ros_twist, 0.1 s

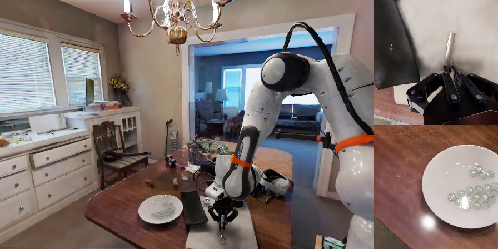R 433 -128 16, 1 2 -100, -86 -51 -2, 12. Camera 123 515 621, 61 -77 -20, -78 -62 0

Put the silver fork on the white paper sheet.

twist: {linear: {x: 0.003, y: -0.007, z: 0.001}, angular: {x: 0.00, y: 0.00, z: 0.00}}
gripper: {position: 0.000}
